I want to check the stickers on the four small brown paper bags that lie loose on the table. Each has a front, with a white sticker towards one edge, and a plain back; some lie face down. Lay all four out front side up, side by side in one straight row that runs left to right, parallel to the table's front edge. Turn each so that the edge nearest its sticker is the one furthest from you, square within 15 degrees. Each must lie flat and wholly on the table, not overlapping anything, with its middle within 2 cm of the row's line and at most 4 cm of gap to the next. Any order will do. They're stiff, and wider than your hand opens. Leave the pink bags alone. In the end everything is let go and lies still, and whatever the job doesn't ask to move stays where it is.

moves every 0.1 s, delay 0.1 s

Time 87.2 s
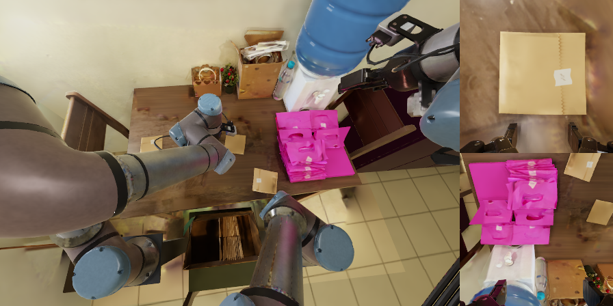C566 R584582334498587549400502493088 L489690343500600500540500592063

L492503503
L491502503
L487502504500503500500
L484502504500507500500
L482501507500503500500
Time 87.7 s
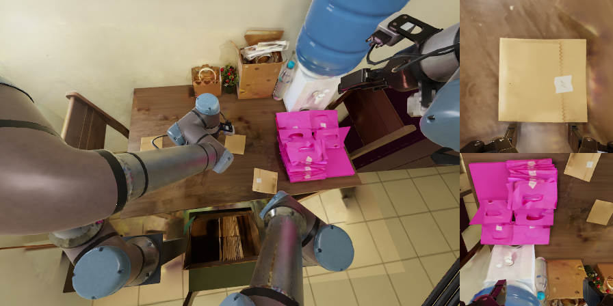C566 R584582334498587549400502493088 L487690344500600500541500591063

L481501509500498500500
L481500511500493500500
L481500512500489500500
L481500512500487500500
L481500512500485500500
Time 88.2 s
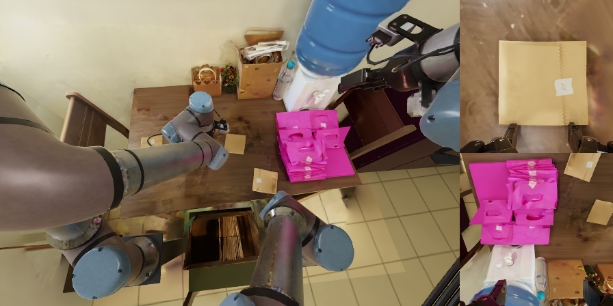C566 R584582334498587549400502493088 L481691346500600500538500592063

L480500512500485500500
L479501511500485500500
L479501511500485500500
L479501510500485500500
L479501509500484500500
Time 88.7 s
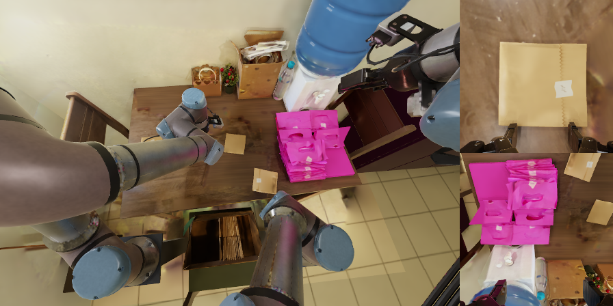C566 R584582334498587549400502493088 L475690350500600501523499597063

L478501509500484500500
L478501508499484500500
L478502507499484500500
L477502506499485500500
L478502505499485500500
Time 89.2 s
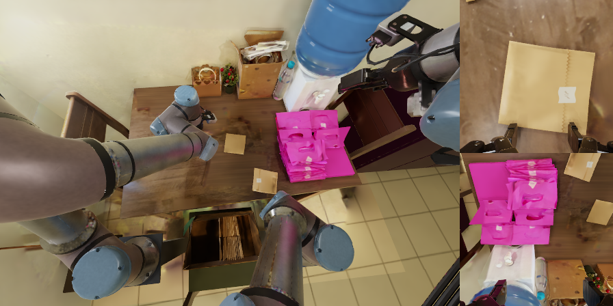C566 R584582334498587549400502493088 L469690352500600501507499600063

L483502503500489500500
L483502502500489500500
L484502501500490500500
L484501501500490500500
L484501501499490500500
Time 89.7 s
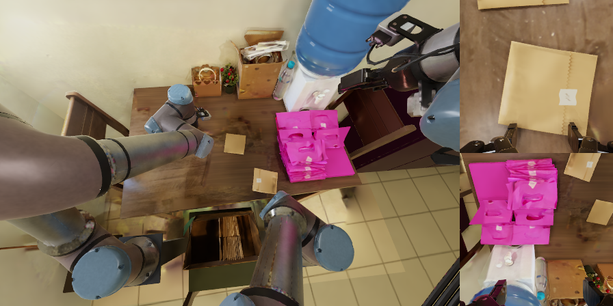C566 R584582334498587549400502493088 L464690354501600501494499600063

L485501501499491500500
L486501500499491500500
L487501500499492501500
L491501499500495501500
L493502499500497501500
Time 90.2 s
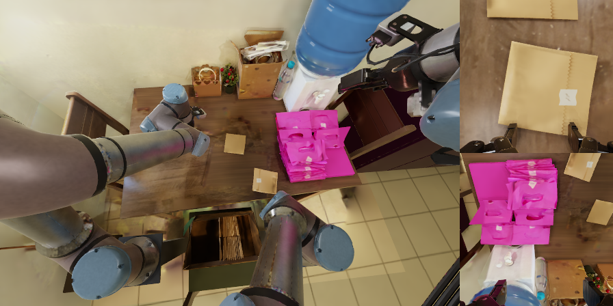C566 R584582334498587549400502493088 L460690354501600500484500599063

L496500499
L498498500
L500494500
L501490500
L503485501
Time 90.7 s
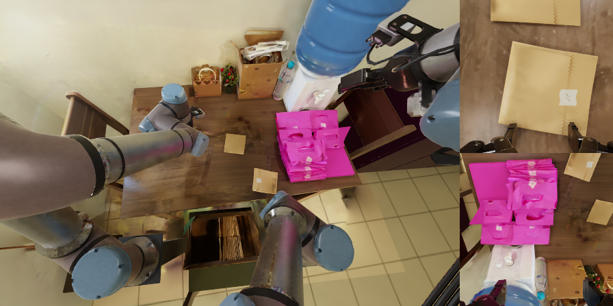C566 R584582334498587549400502493088 L459690354500600500482500598063

L504482502
L504485501
L503489501
L502493501
L501496501
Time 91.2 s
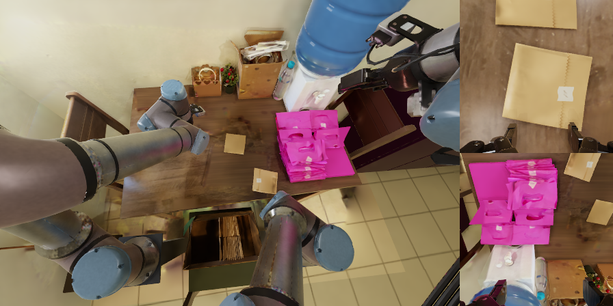C566 R584582334498587549400502493088 L459686354500600500482500598063

L501498501
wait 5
L501500500500499500500
L504500502500497500500
L509500504500493500500
L515500507500489500500
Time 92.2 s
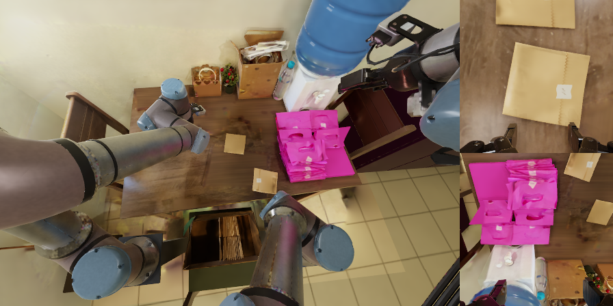C566 R584582334498587549400502493088 L460685354500600501482499598063

L521501509499485500500
L528500511499481500500
L534500513499477499500
L540500514500473499500
L545500515500470499500
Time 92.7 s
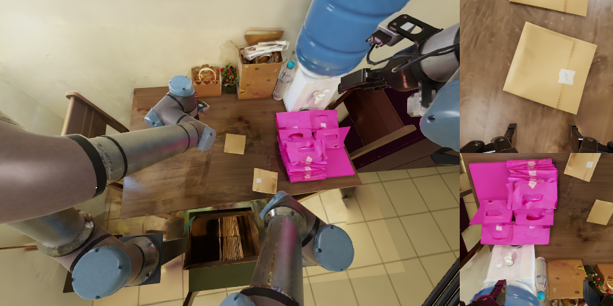C566 R584582334498587549400502493088 L467685357500600500466500594063

L549500516500468500500
L553501515499466500500
L556501515499465500500
L558501514499463500500
L559502512499463500500
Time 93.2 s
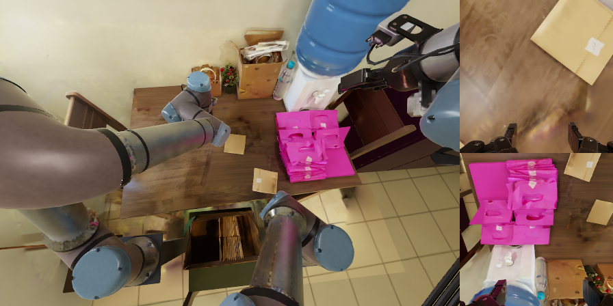C566 R584582334498587549400502493088 L482685362501600501437500578063

L559502511500463500500
L558502509500464500500
L557502507500465500500
L554502505499466500500
L550503504499468500500
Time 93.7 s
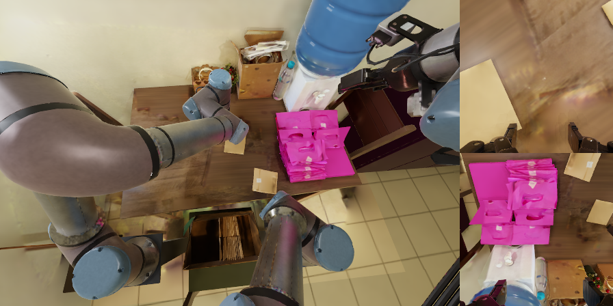C566 R584582334498587549400502493088 L499685365501600501413500549063

L546503503499471500500
L541503501499474500500
L535503501500478500500
L528502500500483500500
L520502500500488500500
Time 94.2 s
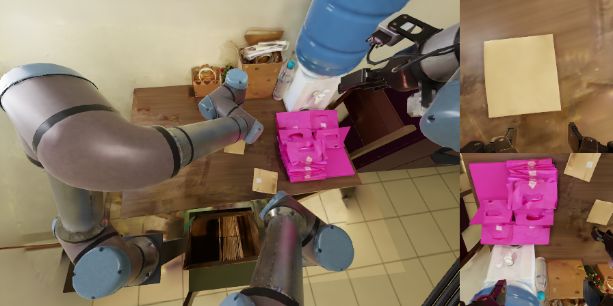C566 R584582334498587549400502493088 L513685366501600500402500522063

L513502499500492500500
L507502499500495500500
L504502499
L502502500
L501501500
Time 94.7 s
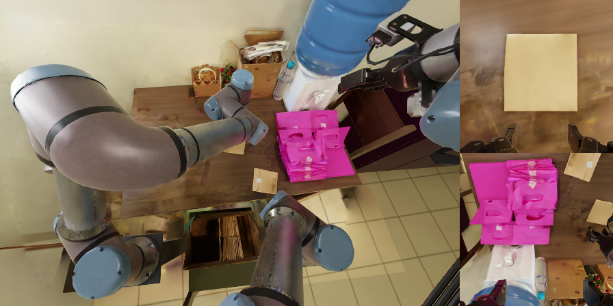C566 R584582334498587549400502493088 L517685366501600501401501513063

hold
hold
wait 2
L500505500
L500509501
L500512501
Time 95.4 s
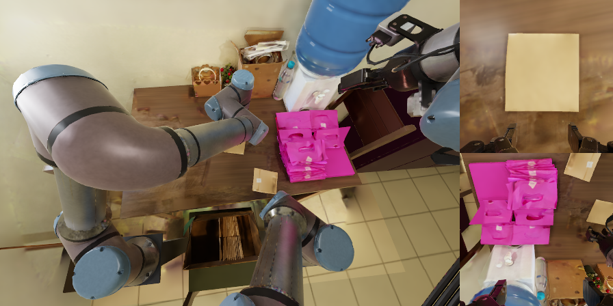C566 R584582334498587549400502493088 L517686366501600501401501513063

L500514500
L500513499
L499511498
L499508497
L499506496
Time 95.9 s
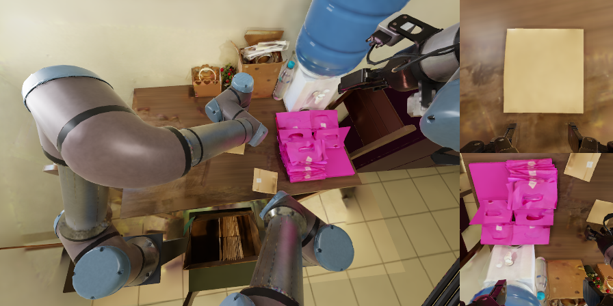C566 R584582334498587549400502493088 L517689366501600501401501513063

L499504495
L498502493
L498501492
L498500491
L498498487
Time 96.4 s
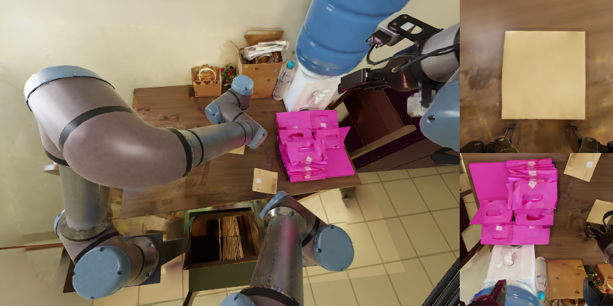C566 R584582334498587549400502493088 L517691365501600501401500513063

L498498484
L497498481500501500500
L497498479
L497498478
L497498478
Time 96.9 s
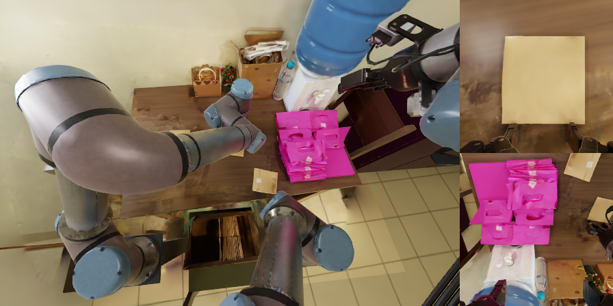C566 R584582334498587549400502493088 L517691360500600500401500513063

L497499477
L497499477
L497499477500501500500
L497499477
L497499477
